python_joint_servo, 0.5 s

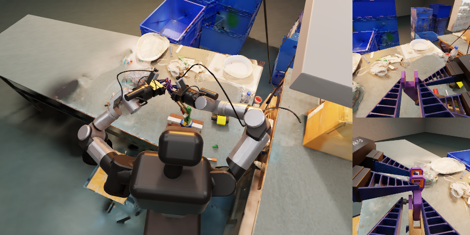R joints -124 -62 111 -107 -167 -11 -138, 525 61 328, 60 75 -28, 78 -62 1, 33. L joints -53 61 -19 -115 59 49 67, 543 77 360, 75 -60 -27, -62 -79 2, 28. Camera -172 -22 1221, 49 3 -87, 8 -100 1
right.servo_j([-2.166, -1.074, 1.938, -1.874, -2.914, -0.197, -2.409])
right.gripper.move(0.033)
left.servo_j([-0.933, 1.066, -0.335, -2.006, 1.030, 0.850, 1.167])
left.gripper.move(0.028)

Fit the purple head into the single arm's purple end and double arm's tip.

right.servo_j([-2.170, -1.072, 1.942, -1.878, -2.918, -0.204, -2.409])
right.gripper.move(0.000)
left.gripper.move(0.045)
